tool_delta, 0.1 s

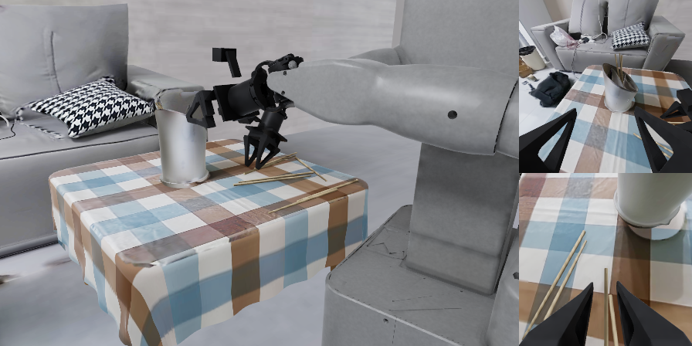R -16 304 952, -38 80 -46, -70 8 71, 35. L -105 141 770, -74 37 56, 61 3 79, 89. Camera 329, 0 33 94, 100 0 0

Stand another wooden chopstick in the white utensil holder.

R496502508500500499501
